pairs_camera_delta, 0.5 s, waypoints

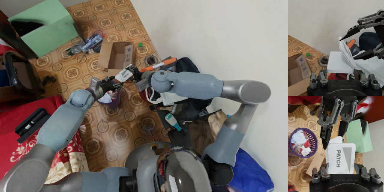R -98 -137 906, -60 -25 76, -28 -82 -49, 63. L -149 -99 914, 44 -40 80, 83 53 -20, 63. Camera 1230, 0 -34 -94

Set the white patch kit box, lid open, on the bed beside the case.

R: position x=+7 y=+7 z=-3 rotation rx=+8.2 ry=-8.4 rz=+9.4 grip=-13 | L: position x=+2 y=+12 z=+8 rotation rx=-11.9 ry=+12.8 rz=-14.0 grip=-13
